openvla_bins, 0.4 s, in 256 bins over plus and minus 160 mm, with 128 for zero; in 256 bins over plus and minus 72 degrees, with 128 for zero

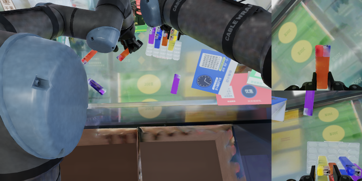R 134 -193 845, -3 47 88, -99 -14 4, 33. L -25 -155 887, 11 35 93, -76 -57 31, 21. Camera 751, 1 -46 -89

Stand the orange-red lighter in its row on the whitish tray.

107 121 68 143 99 105 96 134 112 74 107 119 83 0
